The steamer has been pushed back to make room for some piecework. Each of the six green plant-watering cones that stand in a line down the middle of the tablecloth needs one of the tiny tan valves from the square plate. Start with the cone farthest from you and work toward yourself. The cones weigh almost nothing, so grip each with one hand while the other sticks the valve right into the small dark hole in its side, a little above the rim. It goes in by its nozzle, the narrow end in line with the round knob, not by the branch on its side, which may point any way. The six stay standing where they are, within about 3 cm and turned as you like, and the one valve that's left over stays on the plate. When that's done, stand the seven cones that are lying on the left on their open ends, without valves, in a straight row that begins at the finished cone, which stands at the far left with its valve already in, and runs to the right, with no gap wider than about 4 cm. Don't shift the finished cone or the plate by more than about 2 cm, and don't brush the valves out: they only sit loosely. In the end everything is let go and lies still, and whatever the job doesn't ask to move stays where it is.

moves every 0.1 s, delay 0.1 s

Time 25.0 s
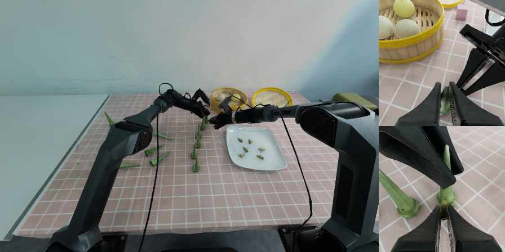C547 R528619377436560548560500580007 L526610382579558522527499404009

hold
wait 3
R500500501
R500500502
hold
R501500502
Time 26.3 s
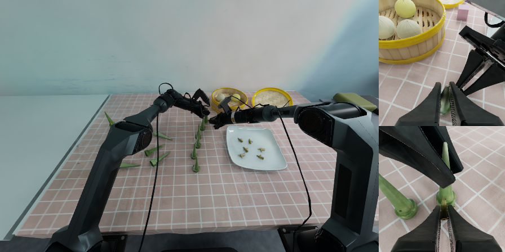C547 R528620378436560548560501580007 L526610383579558522528499404009

R501500502
hold
hold
hold
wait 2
R501500500
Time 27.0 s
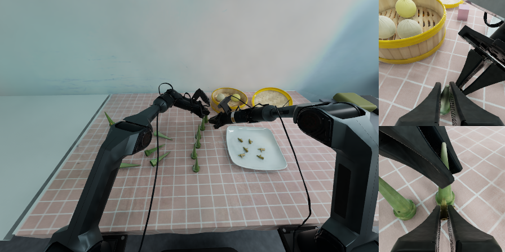C547 R528620378436560548560500580007 L526610383579558522528499404009

R501500500
R501500501
hold
hold
hold
hold
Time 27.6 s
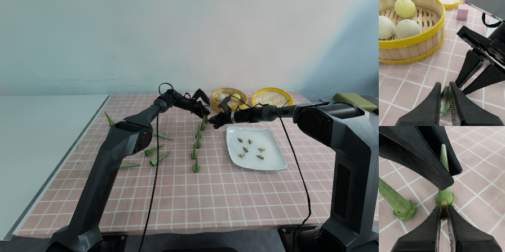C547 R528620378436560547560500580007 L526610383579558522528499404009

R499500500500505500494
R497500499500510500494
R496501499500512500494
R497500500500512499494
R497500501500508499494
R497500501500504499494
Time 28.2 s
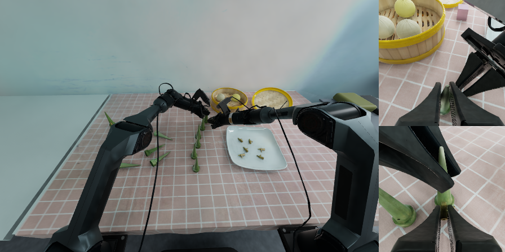C547 R527620378441560554568501573007 L526610383579558522528499404009

hold
hold
hold
hold
R499500500500501499517
R499500500500501499517
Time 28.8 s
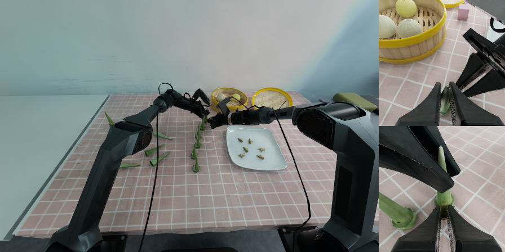C547 R526620379442560555570501572009 L526610383579558522528499404009

R500499499500501500511
R499498498
R501497496 L498500503501499500521
R502496495 L497500503501499500521
R504494493 L497500503501499500514
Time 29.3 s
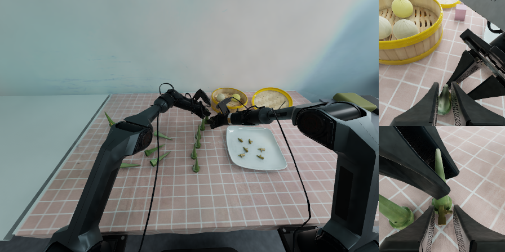C547 R527620379444561556571501570022 L527610382579558521527498404021

R505492492 L498500503
R513490483501497499500 L488491499500498501500
R521488476501495498500 L478483496499497502500
R527487470502494496500 L471476494498496502500
R520490477502495497500 L475479498500496501500
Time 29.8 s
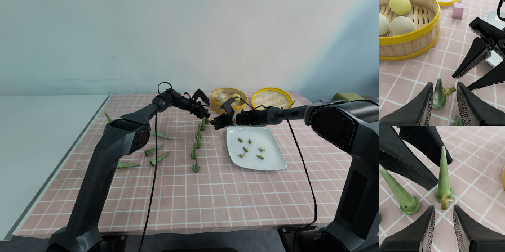C547 R532616373444561556570500571022 L524608379578559520528496404029

R520493475502494497500 L482475499503498501500
R522495472502494497500 L488470498505500501500
R527495467502493496500 L491464496506501500500
R520497475501494497500 L493471498505501501500
R520497474501494497500 L493472496506501501500
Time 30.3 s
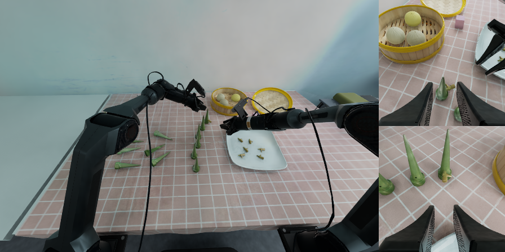C547 R542613362444563554566494575022 L519595379578557525530500405029

R522498471501494497500 L491470495507502502500
R526498466502494497500 L490464494508502502500
R519499474501495498500 L492472496506501502500
R519500474501496498500 L489484492503502504500
R522500471501497498500 L485494487501503506500
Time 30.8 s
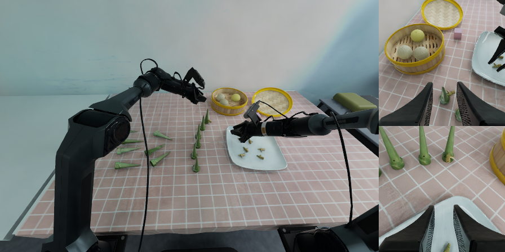C547 R552611352444564553563490577022 L517581377579555528528509405029

R526500466501497498500 L482497483500504507500
R518500474501497499500 L485498487501504506500
R518501473 L488513491498503506500
R521502470500498499500 L489529492494503506500
R526503465500499499500 L489540491491502507500
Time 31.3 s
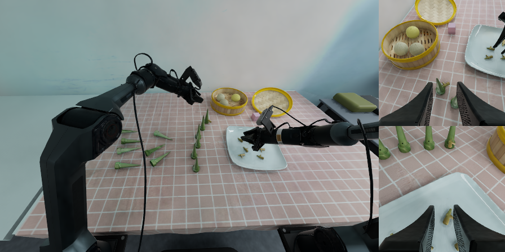C547 R562611342446565554562488577022 L513581372576560525524509403029

R518503473 L490534494493502505500
R517504474500500500500 L492536495493502505500
R517505474500502501500 L492537496493502505500
R518505473499502501500 L493537496493502505500
R515505476499501501500 L493534496494502505500
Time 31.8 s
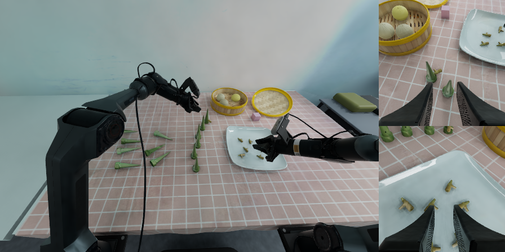C547 R572612332449565556565487575022 L511592369574565517521501402029

R509503482 L494527497495501504500
R505505485499499502500 L496522498496502503500
R503507487499498503500 L498520498497502503500
R502507488498498503500 L499518499498503503500
R501508489497498503500 L500515500499503503500
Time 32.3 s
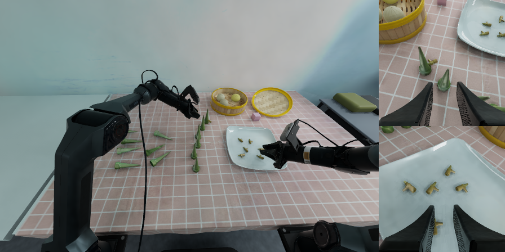C547 R577614326450565557567487573022 L511601368572568512520496402029

R500509489497498504500 L500513500500503503500
R500509489497498504500 L501512500500503502500
R500509489498497504500 L502512499500503502500
R499507490498497503500 L502511499500503502500
R497505492498497503500 L502508499500503502500
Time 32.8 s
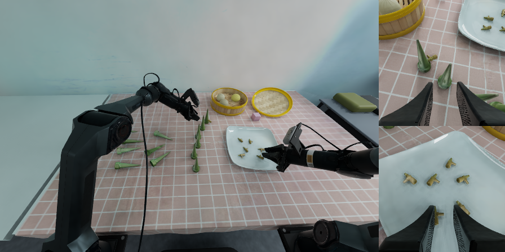C547 R580616324449565556567490573022 L511604368571569510519495402029

R495504493498498503500 L502505499
R495503494498498503500 L502504498
R495502494498498503500 L501504498
R495502495499498503500 L501505498
R496502496 L501504498
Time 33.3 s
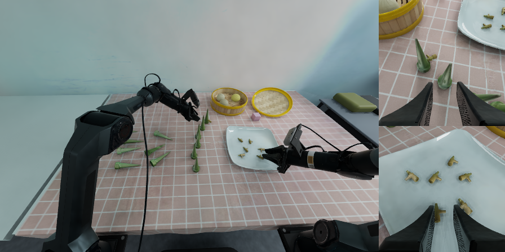C547 R579617323447565555566491575022 L511605368571570510518495402029

R498501497 L501503499
hold
hold
hold
hold
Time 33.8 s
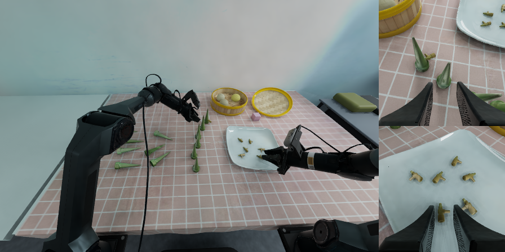C547 R579617322446564554566493575022 L511606368571570509517496401029

R499506500497501501500 L507503500501501500500
R499510500495501502500 L512506501501503499500
R499511500495501502500 L514507501502503499500
R500510501496501502500 L514507501502503499495
R501508502497501501500 L512505501501502499495
R502506503 L511503502
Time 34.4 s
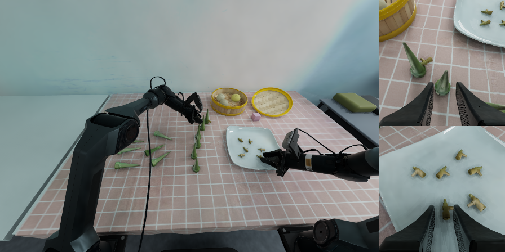C547 R578621321444565550566499575022 L515609368571570507512497401026

R502504504498502500500 L509502502501501499500
R503503505 L507501502
R503504505 L507500502
R504505506 L508499502
R504504506 L507499501
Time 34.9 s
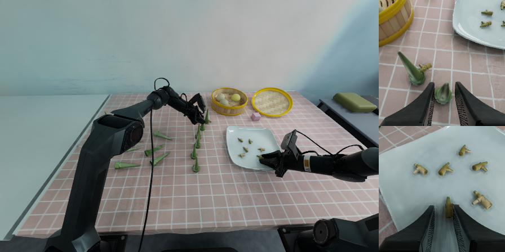C547 R577623320442566549566502575022 L519610368571570506510499400025

R504502506 L504499501
R504502505
R504502505
R504502505
R504502505
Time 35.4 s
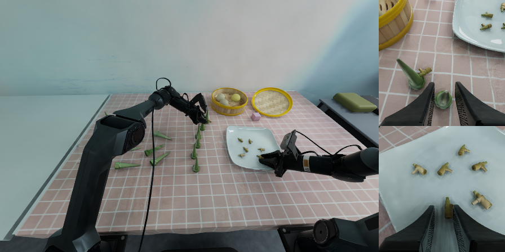C547 R577623321442565549566502575022 L520610368572570506510499400025

R504502504
R504502502
R503502501
R503501501
R502501500
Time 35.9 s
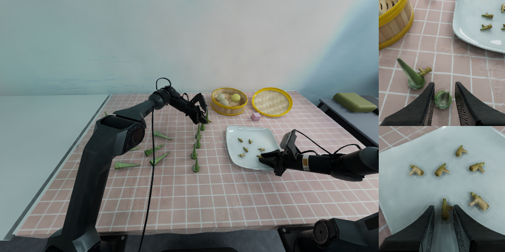C547 R578623322443565550567501575022 L520610368572569506510498401025

R502501500
hold
hold
R500500499500500500478 L500500500500500500475
R500500500500500500478 L500500500500500500475
R498501498499500501491 L500500500500500500490
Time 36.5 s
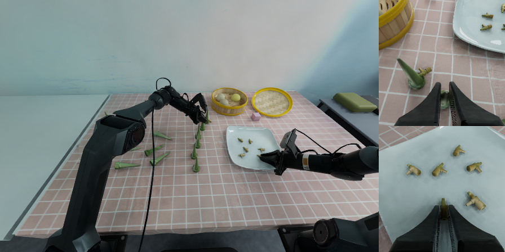C547 R578623323444566550567500574008 L520610368572569506510498401009

R498501497499499501494 L500500500500500500491
R490491505502497499494 L500501500500500500491
R481481512505494497494 L500502500
R477475517507493497494 L500502500
R472477524506492499494 L500502500
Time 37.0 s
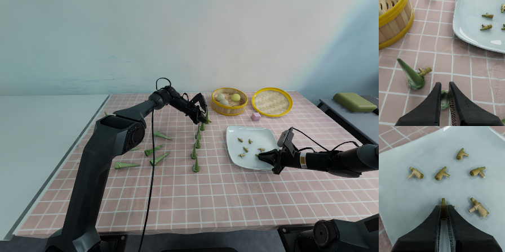C547 R575621324444567549564498576007 L520610368572569506510498401009

R468482528504491501494 L500502500
R465486530503491502494 L500502500
R474490522502494503494 L500502500
R474492522501495504494 L500502500
R471491525501495504494
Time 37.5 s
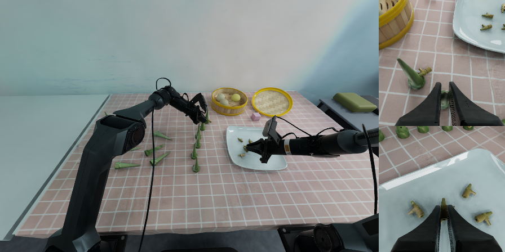C547 R564618333440567544555494584007 L520610368572570506510498401009

R465490530501494504494
R473490522501496504494
R473491522501497504494
R470491524501497505494
R465490529501497505494
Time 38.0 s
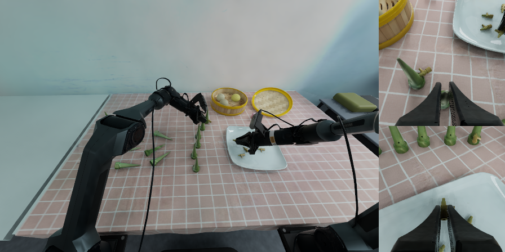C547 R553617342436566539549496587007 L520610368572570506510498401009

R473490522501498505494
R473490522501499505494
R469490524501499505494
R467489528502499505494
R473490520501499505494
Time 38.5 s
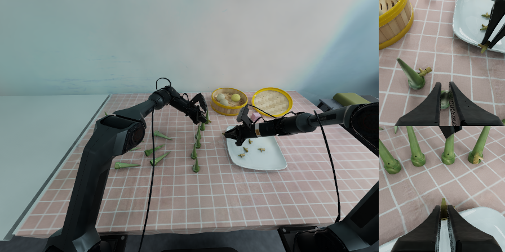C547 R542617351433564538547497588007 L520610368572570506510498401009

R476492517501499505494
R478494515501499505494
R479494515501499504494
R481493513501499504494
R485492510500499504494
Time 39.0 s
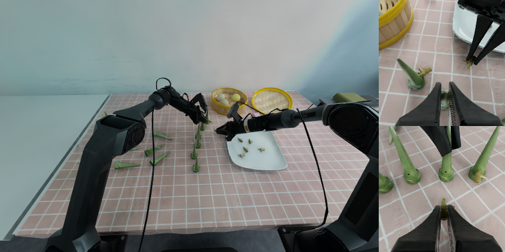C547 R534618358432563537546498589007 L520610368572569506510498401009

R487494508500499504494
R489495506500499503494
R489497504501498503494
R489497504501498503494
R489496505501498503494
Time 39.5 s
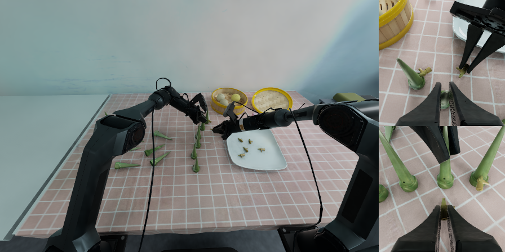C547 R530620360431563536546501589007 L520610368572569506510498401009

R489495505501498503494
R491493504501499503494
R493492503502499502494
R494491503502499502494
R495490503502499503494
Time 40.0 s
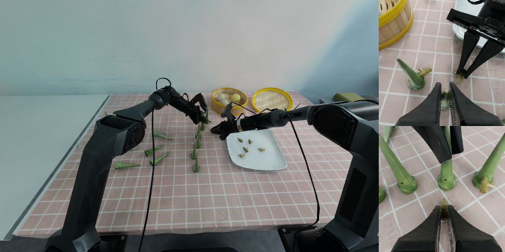C547 R529621361431563535545501589007 L520610368572569506510498401009

R495490502501499503494
R495490502501499503494
R495491501501499503494
R496493500
R497495499
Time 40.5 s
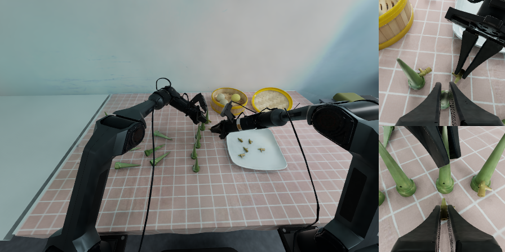C547 R528620362430562535545501589007 L520610368572569506510498401009

R498496499
R499497500
R500498500
hold
hold
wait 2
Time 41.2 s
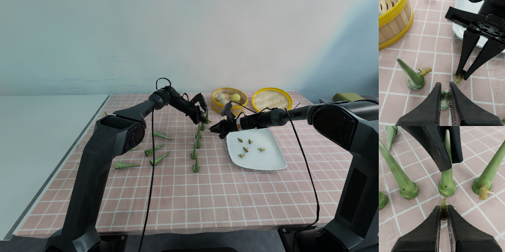C547 R527619361429561535545501589007 L520610368572569506510498401009

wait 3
R496501502
R493501504
R491501505
R492504505
R496507503
R497508504
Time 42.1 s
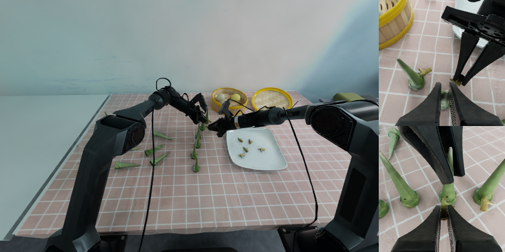C547 R524617363427559535543500590007 L520610368572569506510498401009

R497508505
R498508505
R499508504
R500508503
R501508503
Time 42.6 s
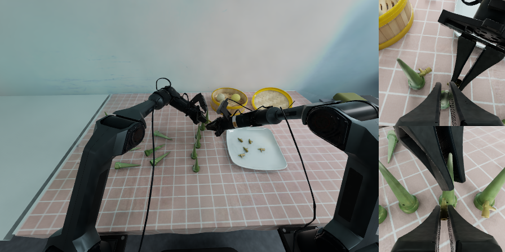C547 R522617364427559535544501590007 L520610368572569506510498401009

R502509502
R502509502
R502509502
R502509502
R502507502
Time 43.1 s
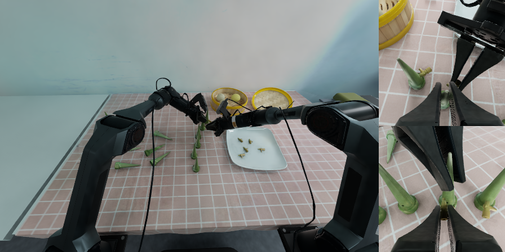C547 R522618364427559535544501590007 L520610368572569506510499401009

R502504502
R501502501
hold
hold
hold
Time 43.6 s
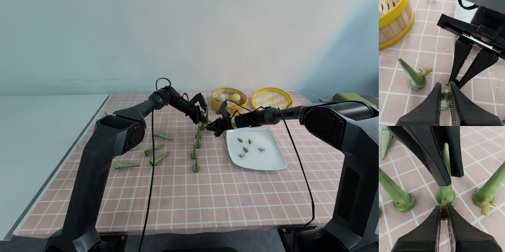C547 R523619365429561535545501589007 L520610369572569507511499401009

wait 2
R500501499
R500500500
hold
R500500501
hold
R500500501
R500500502
hold
R500500502
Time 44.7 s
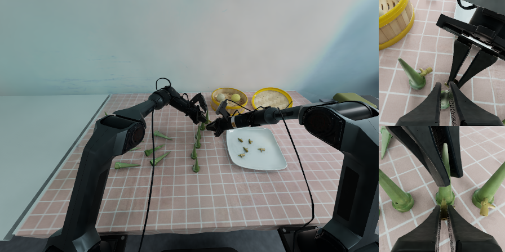C547 R523620365429561535545500589007 L520610369572569507511499401009

hold
hold
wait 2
R498500500500505501494
R497500499500511500494
R497501500500513500494
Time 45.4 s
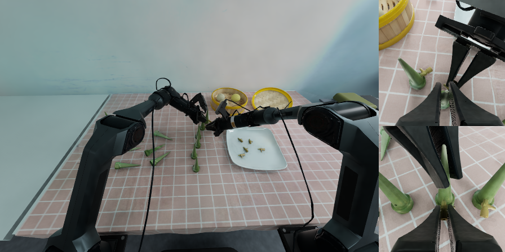C547 R522620365429561536546501589007 L520610369572569507511499401009

R496500500500512499494
R498500501500508499494
R498500501500504499494
R498500501
hold
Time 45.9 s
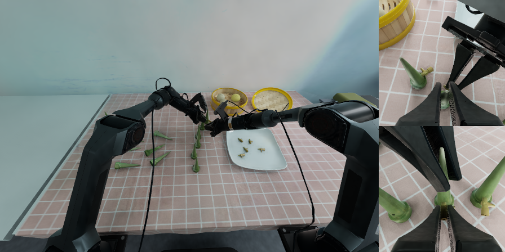C547 R521620366434561544556501583007 L520610369572569507511499401009

hold
hold
R499500500500502499517
R499500500500501500517
R500500500500501500511
R502499500
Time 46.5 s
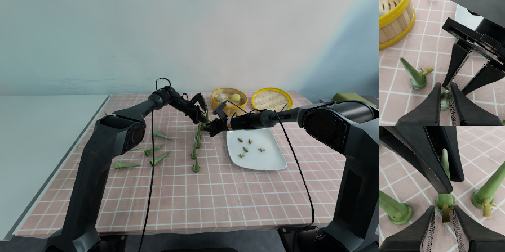C547 R520620366435561545557501582022 L520610369572569507511499401009

R504498498 L500500499500500500521
R506497497 L500500499500500500521
R507495495 L500499500500500500515
R509493494 L499493504
R520490489501503501500 L486481504503496499500
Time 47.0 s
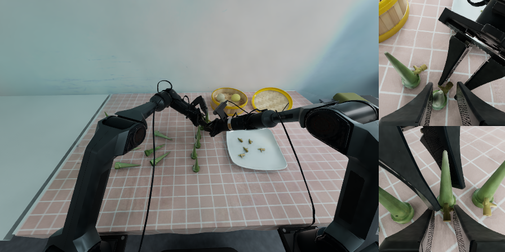C547 R521619365435561545557501582022 L521613367571570504510496401028

R529487483501506501500 L475472502502494500500
R532485481501507501500 L468467501502492500500
R534486482501509502500 L472459502505492500500
R536488483502511502500 L479455501508493500500
R537491484502512502500 L485453500509494500500
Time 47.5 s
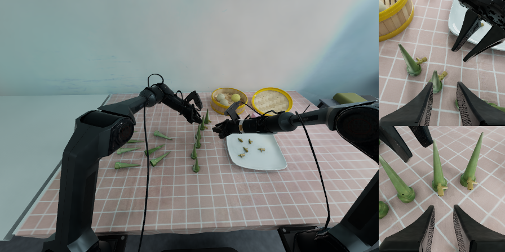C547 R533614358440561551565501576022 L513604364570571508514497401029

R538494484502512501500 L487454496509494500500
R539496483502513500500 L485455492509494500500
R537497483502513500500 L485458490509494500500
R538500483501513499500 L484482487504493503500
R539503483500514498500 L482505485499492505500
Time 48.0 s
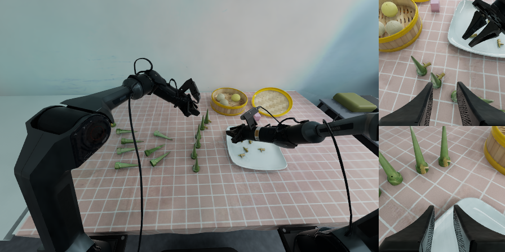C547 R547612352449560562577500563022 L509588360569570517518506402029

R537505484500513498500 L483518484496493506500
R528509488499510498500 L487526488495494506500
R520512492499507498500 L492525493495496505500
R514511494499505498500 L494522497496496503500
R511510495499504498500 L495519499497497502500
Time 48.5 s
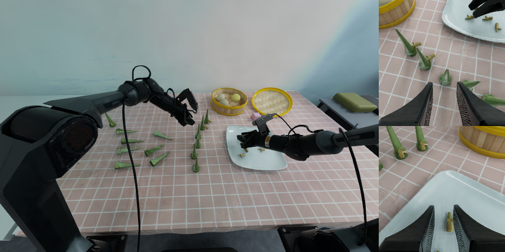C547 R560615346462562569587498549022 L503596352562577516523501403029

R508509496499503499500 L496516500498497502500
R505507497 L499514502499498502500
R503505498 L502511503
R501504498 L503511503500499502500
R501503498 L503510503
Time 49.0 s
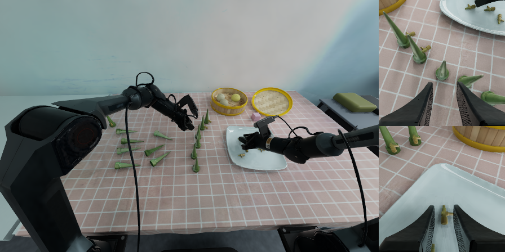C547 R562617346466563570589497546022 L503602351560579513524498403029

R501503498 L502509503500499501500
R501503498 L502508504500498501500
R500502499 L502508504
L502506504
L500503505
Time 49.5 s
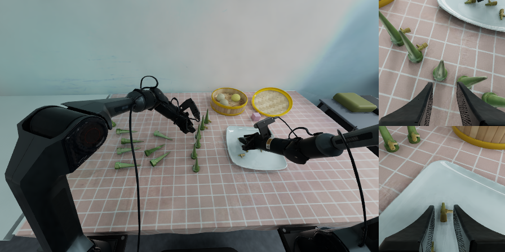C547 R562618345466564569589498546022 L504606350559580511523497403029

L499501505
L499500504
L499500504
L499500504
L499500504
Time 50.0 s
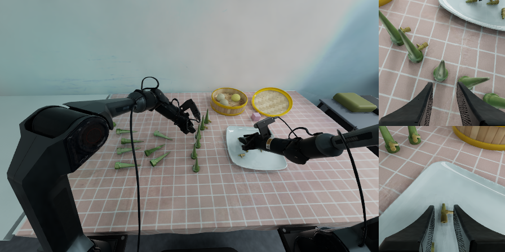C547 R562617345466563569589498546022 L505607351559580512524497403029

L500500502
hold
hold
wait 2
R500505500498500500500 L507503502500502500500
R500509500496500500500 L512505504500504500500
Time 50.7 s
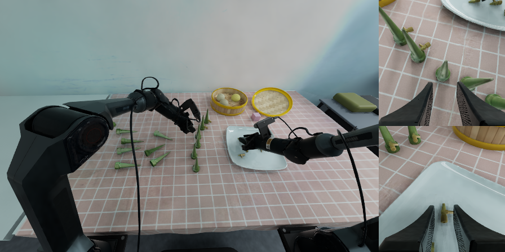C547 R562618345466563569589498546022 L505607351558580513525498403029

R501509500496500500500 L515505504501504500500
R501507502497500500500 L514502504501504500495
R501505503 L512501504501504500495
R501505503498500499500 L510500504501503499500
R501504503 L509500502501503500500
